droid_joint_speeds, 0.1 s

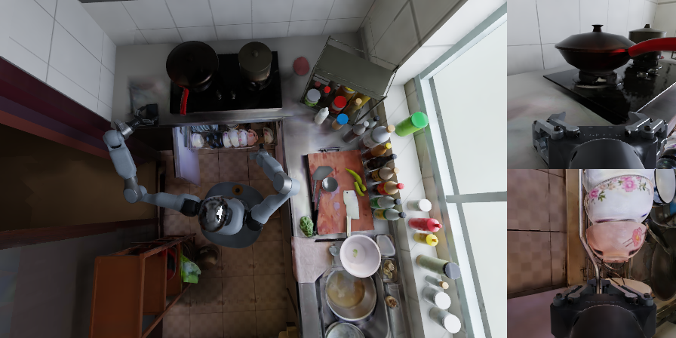R joints -106 -68 50 114 63 -17 -1, 553 -137 -265, 56 15 -81, 79 21 58, 8. L joints 86 3 -78 -63 -65 34 63, 545 569 71, 84 -47 -29, -48 -88 2, 102. Camera 62 -198 1366, 18 5 -98, 20 -98 -1

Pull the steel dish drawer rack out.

[0.33, 0.23, -0.20, 0.62, -0.06, -0.13, 0.24, 1.00, 0.00, 0.00, 0.00, 0.00, 0.00, 0.00, 0.00, 0.00]
